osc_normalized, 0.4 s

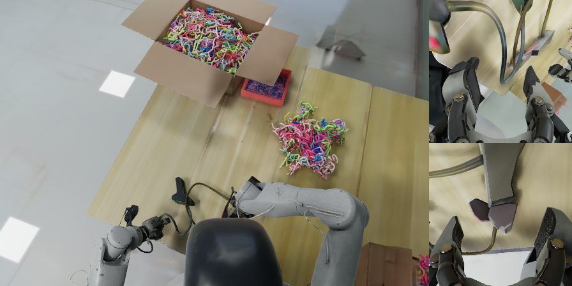R 387 -95 109, 9 7 -99, -59 -80 -11, 90. L 306 217 151, 41 -50 -76, 52 -56 65, 51. Camera 72 23 1318, 46 0 -89, 2 -100 1

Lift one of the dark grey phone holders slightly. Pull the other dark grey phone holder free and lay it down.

[0.000, 0.009, -0.046, 0.004, -0.001, -0.043, -0.50, 0.005, -0.009, -0.006, -0.018, 0.014, 0.019, 0.16]
